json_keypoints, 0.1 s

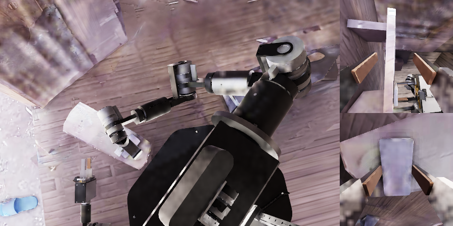R 324 4 169, 5 1 -100, 100 -9 5, 52. L 437 165 134, 61 -78 13, -4 14 99, 62. Camera 90 16 1359, 14 -20 -97, -80 -59 0
{"right": {"points": [318.0, 2.6, 288.8, 288.3, 6.6, 167.2, 359.6, 0.5, 170.7]}, "left": {"points": [363.8, 258.5, 117.6, 435.2, 170.2, 174.3, 438.3, 158.8, 92.9]}}

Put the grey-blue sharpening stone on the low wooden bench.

{"right": {"points": [317.9, 2.6, 286.7, 308.8, 4.9, 166.1, 339.0, 2.3, 167.6]}, "left": {"points": [363.8, 258.3, 117.4, 435.1, 170.1, 174.5, 438.4, 158.6, 92.5]}}
